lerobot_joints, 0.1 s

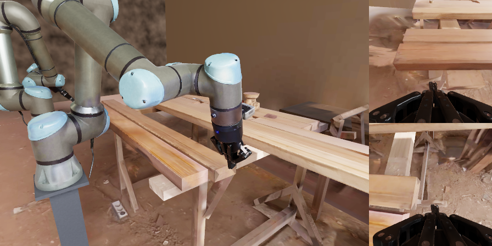R joints 23 -74 105 -121 -70 109, 421 -722 124, 32 12 -94, 10 -99 -9, 1. L joints 151 -84 149 -176 -126 -125, 201 620 66, 65 -4 -76, -1 -100 4, 1. Camera -16 -1124 463, 52 78 -34, 83 -56 0
{"right_j1.pos": 23.0, "right_j2.pos": -74.5, "right_j3.pos": 105.0, "right_j4.pos": -121.3, "right_j5.pos": -70.3, "right_j6.pos": 108.9, "right_grip.pos": 1, "left_j1.pos": 151.4, "left_j2.pos": -83.9, "left_j3.pos": 148.9, "left_j4.pos": -175.7, "left_j5.pos": -126.1, "left_j6.pos": -125.3, "left_grip.pos": 1}

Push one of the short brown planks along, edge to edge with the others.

{"right_j1.pos": 12.4, "right_j2.pos": -83.8, "right_j3.pos": 114.1, "right_j4.pos": -110.2, "right_j5.pos": -69.6, "right_j6.pos": 94.1, "right_grip.pos": 0, "left_j1.pos": 151.4, "left_j2.pos": -83.9, "left_j3.pos": 148.9, "left_j4.pos": -175.7, "left_j5.pos": -126.1, "left_j6.pos": -125.3, "left_grip.pos": 0}
